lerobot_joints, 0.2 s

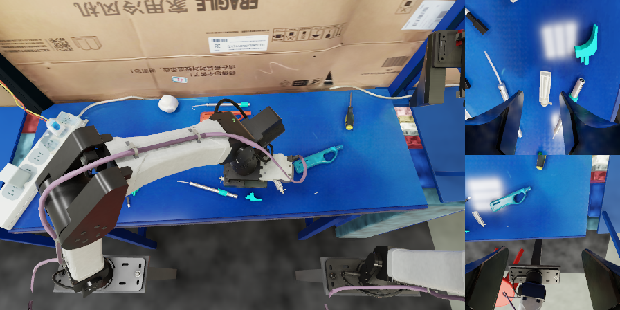R joints -10 85 110 -87 -5 -9, 274 -350 320, 48 0 -88, 0 -100 0, 87. L joints -54 117 84 -47 6 42, 237 -6 38, 2 -21 -98, -99 11 -5, 43. Camera 0 -5 702, 41 2 -91, 1 -100 -1
{"right_j1.pos": -10.3, "right_j2.pos": 84.8, "right_j3.pos": 109.8, "right_j4.pos": -86.7, "right_j5.pos": -5.2, "right_j6.pos": -8.9, "right_grip.pos": 100, "left_j1.pos": -53.9, "left_j2.pos": 116.6, "left_j3.pos": 83.7, "left_j4.pos": -46.6, "left_j5.pos": 6.1, "left_j6.pos": 41.8, "left_grip.pos": 50}

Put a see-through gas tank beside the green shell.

{"right_j1.pos": -10.3, "right_j2.pos": 84.8, "right_j3.pos": 109.8, "right_j4.pos": -86.7, "right_j5.pos": -5.2, "right_j6.pos": -8.9, "right_grip.pos": 100, "left_j1.pos": -53.6, "left_j2.pos": 119.4, "left_j3.pos": 83.4, "left_j4.pos": -46.5, "left_j5.pos": 6.1, "left_j6.pos": 41.8, "left_grip.pos": 49}
